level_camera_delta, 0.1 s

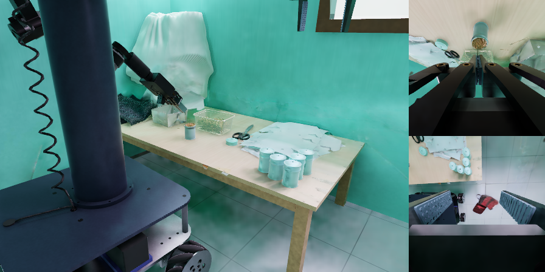R 252 8 641, 1 100 3, 73 1 -69, 84. L -90 311 1108, 53 71 47, -73 10 68, 0. Camera 452, 0 36 93, 100 0 0

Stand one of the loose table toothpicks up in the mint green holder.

R500500500500500500500 L508498503508512507499
